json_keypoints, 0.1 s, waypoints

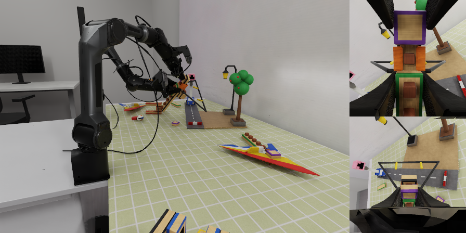R 396 11 249, 66 36 -65, -13 -81 -58, 31. L 395 58 183, 99 -7 -13, -14 -81 -58, 31. Camera 32 -842 319, 35 89 -28, 93 -36 1
{"right": {"points": [316.6, -33.1, 327.5, 399.3, 31.1, 263.6, 392.8, -9.8, 234.3]}, "left": {"points": [276.4, 66.5, 199.1, 391.5, 37.2, 168.4, 398.5, 78.6, 198.0]}}

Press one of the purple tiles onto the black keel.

{"right": {"points": [318.5, -33.8, 328.5, 399.4, 17.9, 255.8, 396.7, 1.9, 244.1]}, "left": {"points": [276.2, 66.8, 199.1, 393.5, 49.6, 177.6, 396.2, 65.6, 189.2]}}
